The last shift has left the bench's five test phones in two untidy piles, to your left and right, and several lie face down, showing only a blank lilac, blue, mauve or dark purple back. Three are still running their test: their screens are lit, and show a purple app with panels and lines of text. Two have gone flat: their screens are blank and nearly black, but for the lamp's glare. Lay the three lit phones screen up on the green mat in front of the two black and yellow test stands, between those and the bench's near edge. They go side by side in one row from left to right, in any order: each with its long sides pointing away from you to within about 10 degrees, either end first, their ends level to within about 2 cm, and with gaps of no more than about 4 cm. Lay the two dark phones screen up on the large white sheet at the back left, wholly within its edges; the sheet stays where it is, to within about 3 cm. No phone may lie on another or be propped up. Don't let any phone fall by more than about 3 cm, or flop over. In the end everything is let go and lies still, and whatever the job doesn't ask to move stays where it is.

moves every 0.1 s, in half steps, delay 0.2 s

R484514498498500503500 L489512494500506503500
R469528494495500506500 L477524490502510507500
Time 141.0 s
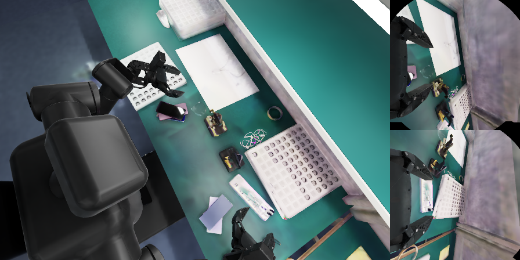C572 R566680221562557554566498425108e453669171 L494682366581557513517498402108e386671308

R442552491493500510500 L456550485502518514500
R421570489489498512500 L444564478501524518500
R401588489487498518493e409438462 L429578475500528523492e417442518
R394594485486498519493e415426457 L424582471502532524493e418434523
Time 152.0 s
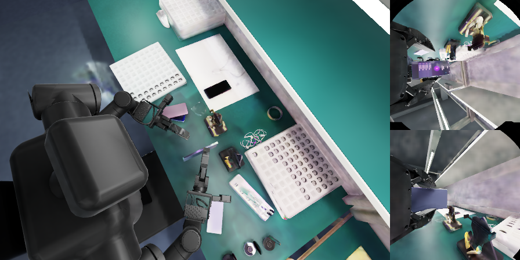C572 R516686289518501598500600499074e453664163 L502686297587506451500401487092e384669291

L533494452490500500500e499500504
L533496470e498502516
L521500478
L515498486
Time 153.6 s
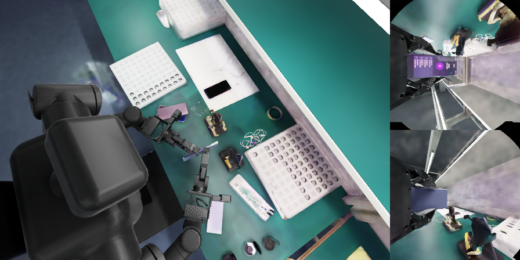C572 R516685289518501598501600499074e453664163 L511685282587499450499400500074e378667299

hold
R503500500500500500520
R503500500500500500520
R501502496500500500516 Le488492543
R500504493500500500506 L502496507e487492550
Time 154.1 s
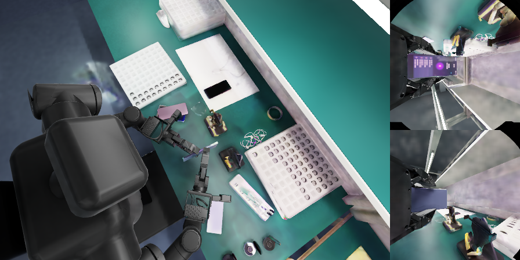C572 R516685289518500598500600499081e453664162 L510685282586500450500400500074e378666300

R498504483 L495504504508502503490
R494506475 L494510511515500506490
R491506466 L489524522528500513490
R490506460 L485530526535498516490
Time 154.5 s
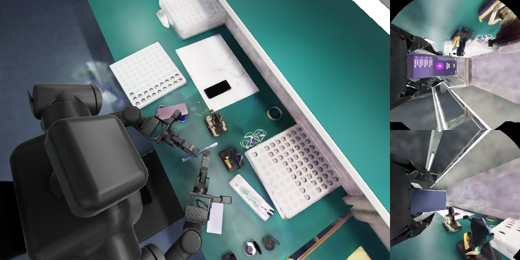C572 R516685287518500598501600500092e453663161 L510686282586503449501400496074e376665305

R492506464 L482532531544498518490e473476540
R492506471 L479534532547500520490e476478539
R495504484 L477534530547500520490
R498504493 L478532529547500520490
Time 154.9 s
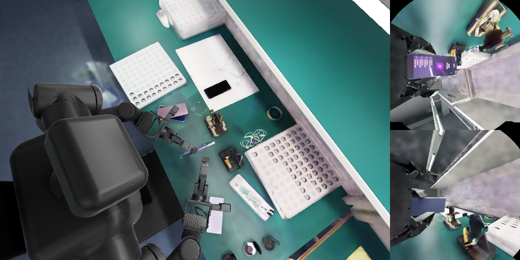C572 R515685280518500598501600500092e452659157 L506694287584529454515406469074e372662308

L478532526547500520490
L480530523546502519490
R498502499 L480530520543502520490
R498502499 L482528524546502519490
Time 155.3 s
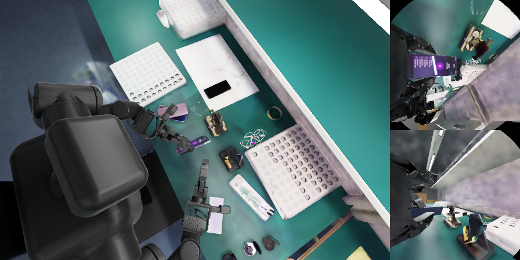C572 R515685279518500598501600500092e451658156 L500705295575560473531431435074e371661311

L483528522546502519490
L484528518546502519490
L484530518544502518490e524518495
L484530515542502517490
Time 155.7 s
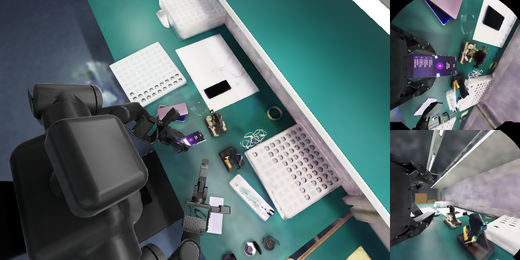C572 R515685279518500598501600500092e451658156 L496712302565576495540460417074e373662312

L482540517535502514490
L482550514526504512490
L482556514518502509490
L488556509509502504490
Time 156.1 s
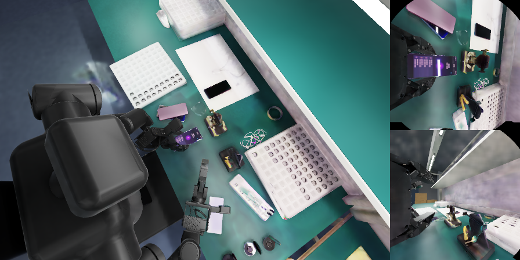C572 R515685279518500598501600500092e451658156 L491721308554582518542492410074e377665310

L492546501
L497534500
L501518496
L501508496e495496504
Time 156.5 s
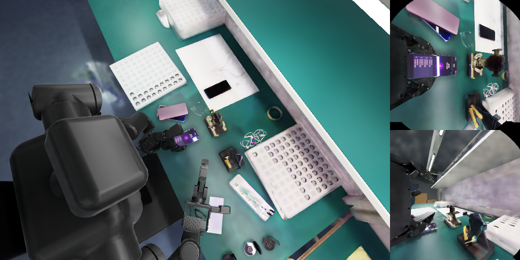C572 R515685279518500598501600500092e451658156 L489731310551583524542500409074e377665311

L502502497500500497507
hold
L498502499500500497514
L497502498500500497510
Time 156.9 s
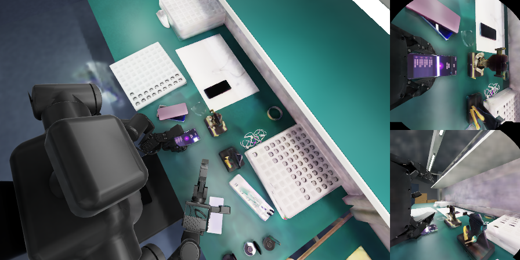C572 R515685279518500598501600500092e451658156 L490733310551582524542500409074e377666311

L496494495498502499507
L496486495
L496468502
L489456504
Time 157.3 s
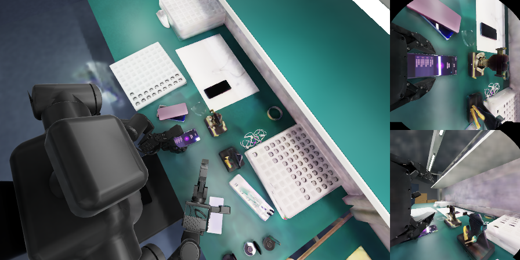C572 R515685279518500598501600500092e451658156 L489732309552582523542499409083e376665312

L482446524501504498506
L473442542501506498506
L465450576502508497509
L457462595501510498506
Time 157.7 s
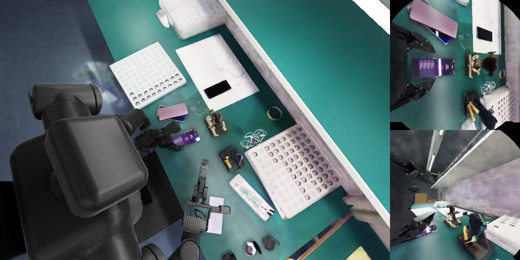C572 R515685279518500598501600500092e451658156 L486724312552583522540499408085e373662314

L449482614503510500505e444418568
L449496619503512500500e446410559
L448512613504510501500
L452520604504510501500
